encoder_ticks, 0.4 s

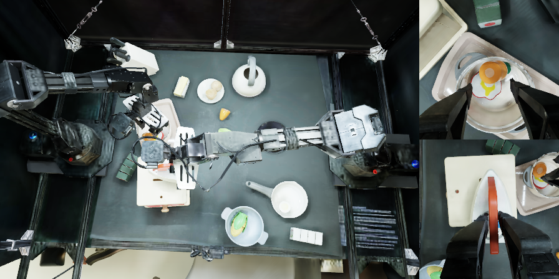R joints 9 30 -37 -3 66 6, -89 132 221, -3 49 -87, 100 7 1, 10. L joints 26 -5 39 -15 72 157, 53 239 82, -33 13 -93, 57 82 -9, 48. Camera -243 23 980, 29 2 -96, 4 -100 0
2148,2392,1627,2013,2802,2118,10,2340,1993,2492,1882,2862,3836,48

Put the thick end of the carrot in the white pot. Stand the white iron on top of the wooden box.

2163,2491,1488,2020,2824,2108,0,2341,1993,2491,1883,2863,3836,48
